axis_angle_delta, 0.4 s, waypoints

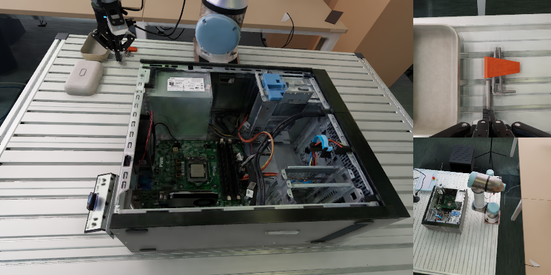R 332 69 19, 0 1 -100, -100 3 0, 3. Camera 129 734 483, -12 -59 -80, -99 6 10

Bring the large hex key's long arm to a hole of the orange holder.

position: 0.0 -0.8 -0.2; rotation: -0.11 0.13 0.99 0.2; gripper: 0.0
